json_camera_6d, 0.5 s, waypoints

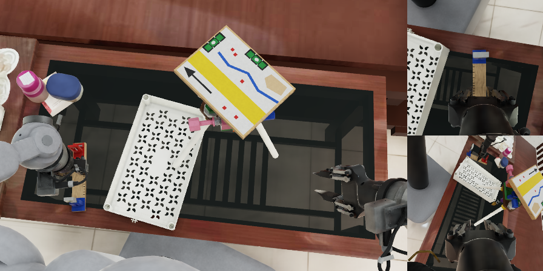R 225 92 888, -44 -6 90, -16 -98 -14, 34. L -331 102 1200, 2 28 96, -100 7 0, 34. Camera 1193, 0 -29 -96
{"right": {"position": [0.225, 0.092, 0.888], "rotation": [-0.886, 0.203, -0.417, -0.158, -0.977, -0.141], "gripper": 0.034}, "left": {"position": [-0.331, 0.102, 1.200], "rotation": [0.064, 0.958, -0.279, -0.998, 0.067, -0.002], "gripper": 0.034}}

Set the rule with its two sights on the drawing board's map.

{"right": {"position": [0.225, 0.092, 0.888], "rotation": [-0.886, 0.203, -0.417, -0.158, -0.977, -0.140], "gripper": 0.034}, "left": {"position": [-0.327, 0.083, 1.138], "rotation": [0.073, 0.956, -0.284, -0.997, 0.072, -0.013], "gripper": 0.000}}
